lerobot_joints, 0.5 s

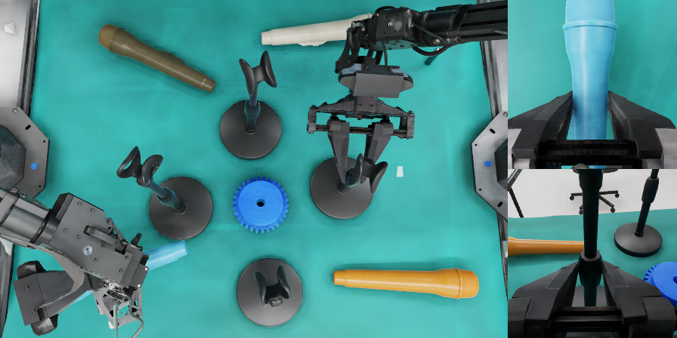R joints -28 20 27 62 92 -141, -35 -140 132, -96 6 -29, 7 100 -2, 23. L joints -29 11 27 -16 71 138, -188 243 63, -8 39 -92, 94 34 6, 32. Camera -161 5 798, 20 1 -98, 1 -100 -1
{"right_j1.pos": -28.2, "right_j2.pos": 20.2, "right_j3.pos": 27.4, "right_j4.pos": 61.8, "right_j5.pos": 91.7, "right_j6.pos": -141.3, "right_grip.pos": 32, "left_j1.pos": -28.9, "left_j2.pos": 10.8, "left_j3.pos": 27.2, "left_j4.pos": -16.2, "left_j5.pos": 70.7, "left_j6.pos": 138.3, "left_grip.pos": 46}

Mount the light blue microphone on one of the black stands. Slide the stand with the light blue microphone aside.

{"right_j1.pos": -31.0, "right_j2.pos": 15.9, "right_j3.pos": 32.7, "right_j4.pos": 68.0, "right_j5.pos": 86.7, "right_j6.pos": -141.2, "right_grip.pos": 0, "left_j1.pos": -25.7, "left_j2.pos": 8.6, "left_j3.pos": 21.5, "left_j4.pos": -10.1, "left_j5.pos": 66.2, "left_j6.pos": 117.3, "left_grip.pos": 0}
